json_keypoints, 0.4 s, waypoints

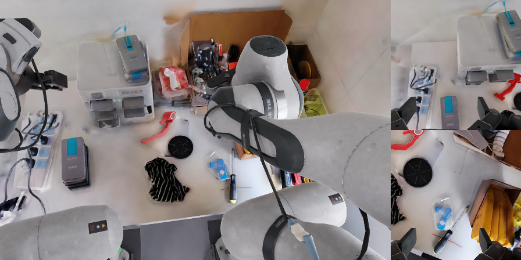R 294 -197 199, 3 2 -100, 41 -91 -1, 89. L 345 278 377, 45 -1 -89, -1 -100 1, 89. Camera -91 5 934, 47 -11 -88, -12 -99 7
{"right": {"points": [290.3, -198.9, 318.9, 271.6, -146.7, 199.3, 315.9, -246.5, 198.7]}, "left": {"points": [290.8, 279.1, 484.0, 344.6, 223.2, 377.5, 345.5, 332.1, 376.5]}}

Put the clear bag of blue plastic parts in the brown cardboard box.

{"right": {"points": [287.2, -156.7, 197.0, 240.5, -123.1, 78.4, 302.3, -213.1, 78.7]}}
